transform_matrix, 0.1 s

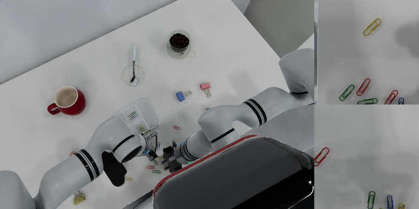R 157 -12 15, 5 33 -94, -99 16 0, 14. L 233 1 16, 0 -21 -98, 100 -1 0, 14. Camera 124 46 806, 27 -18 -95, -55 -83 0
right matrix: -0.147 -0.988 0.055 0.157 -0.930 0.157 0.331 -0.012 -0.336 -0.002 -0.942 0.015; gripper: 0.014
left matrix: 0.007 1.000 0.002 0.233 0.978 -0.007 -0.209 0.001 -0.209 0.003 -0.978 0.016; gripper: 0.014

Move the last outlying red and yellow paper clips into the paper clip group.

right matrix: -0.150 -0.987 0.054 0.157 -0.930 0.159 0.332 -0.011 -0.337 0.000 -0.942 0.034; gripper: 0.013
left matrix: 0.006 1.000 0.002 0.233 0.977 -0.006 -0.211 0.000 -0.211 0.003 -0.978 0.034
